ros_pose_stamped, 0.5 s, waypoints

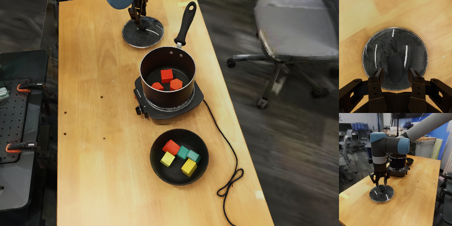R 573 371 91, 0 0 -100, -37 -93 0, 44. Camera 621 -402 795, 3 45 -89, 100 -8 0
pose: {position: {x: 0.5734, y: 0.3706, z: 0.0906}, orientation: {x: 0.982, y: -0.190, z: -0.001, w: 0.002}}
gripper: {position: 0.0440}

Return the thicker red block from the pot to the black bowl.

pose: {position: {x: 0.6016, y: 0.2149, z: 0.1787}, orientation: {x: 0.972, y: -0.234, z: 0.016, w: 0.000}}
gripper: {position: 0.0437}
